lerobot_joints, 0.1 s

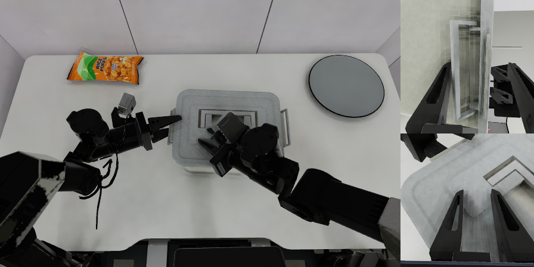R joints 52 100 -59 -13 -3 1, 284 11 157, 58 67 -46, 75 -66 0, 30. L joints -20 107 -29 -70 -49 -82, 324 87 139, 36 -93 -10, 2 -10 99, 61. Camera 77 27 673, 38 0 -92, 0 -100 0
{"right_j1.pos": 52.1, "right_j2.pos": 99.9, "right_j3.pos": -59.2, "right_j4.pos": -13.2, "right_j5.pos": -2.6, "right_j6.pos": 1.5, "right_grip.pos": 31, "left_j1.pos": -20.3, "left_j2.pos": 106.7, "left_j3.pos": -29.2, "left_j4.pos": -70.4, "left_j5.pos": -49.5, "left_j6.pos": -82.0, "left_grip.pos": 63}

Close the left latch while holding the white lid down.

{"right_j1.pos": 51.9, "right_j2.pos": 100.5, "right_j3.pos": -58.7, "right_j4.pos": -12.9, "right_j5.pos": -2.8, "right_j6.pos": 1.5, "right_grip.pos": 32, "left_j1.pos": -20.5, "left_j2.pos": 106.4, "left_j3.pos": -28.9, "left_j4.pos": -71.7, "left_j5.pos": -49.7, "left_j6.pos": -82.4, "left_grip.pos": 62}
